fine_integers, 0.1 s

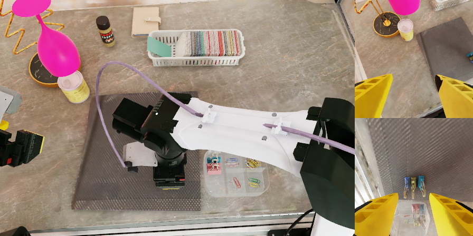R 178 1 67, 1 1 -100, 100 -2 1, 57. L 235 304 166, 52 -25 -82, -42 -91 1, 80. Camera -21 -11 703, 45 -1 -89, -5 -100 -1
17811,75,6670,-22408,-21970,-260,5715,23477,30387,16573,28056,-6145,8840,7963

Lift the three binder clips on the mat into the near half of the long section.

17946,156,5363,-22552,-21890,28,5593,23466,30392,16551,28049,-6149,8826,7975
